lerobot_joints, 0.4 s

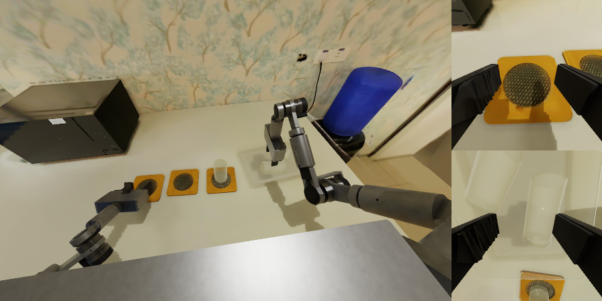R joints 138 -102 -67 -83 -22 117 91, 523 -287 98, 12 -17 -98, -99 1 -12, 72. L joints 101 92 -58 -108 43 53 -62, 467 333 65, 80 -6 -60, -8 -100 -1, 72. Base. Head -8 49. Camera 85 -9 683, 65 -8 -75, -13 -99 -1
{"right_j1.pos": 138.3, "right_j2.pos": -102.4, "right_j3.pos": -67.3, "right_j4.pos": -83.0, "right_j5.pos": -22.2, "right_j6.pos": 117.1, "right_j7.pos": 91.2, "right_grip.pos": 100, "left_j1.pos": 101.3, "left_j2.pos": 91.9, "left_j3.pos": -58.0, "left_j4.pos": -108.0, "left_j5.pos": 42.6, "left_j6.pos": 53.4, "left_j7.pos": -62.5, "left_grip.pos": 100, "forward.pos": 0.0, "left.pos": 0.0, "turn_left.pos": 0.0, "pan.pos": -8.0, "tilt.pos": 48.7}

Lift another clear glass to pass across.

{"right_j1.pos": 139.9, "right_j2.pos": -102.6, "right_j3.pos": -58.7, "right_j4.pos": -82.9, "right_j5.pos": -17.3, "right_j6.pos": 122.3, "right_j7.pos": 92.0, "right_grip.pos": 100, "left_j1.pos": 101.3, "left_j2.pos": 91.9, "left_j3.pos": -58.0, "left_j4.pos": -108.0, "left_j5.pos": 42.6, "left_j6.pos": 53.4, "left_j7.pos": -62.5, "left_grip.pos": 100, "forward.pos": 0.0, "left.pos": 0.1, "turn_left.pos": 0.0, "pan.pos": -7.9, "tilt.pos": 48.6}
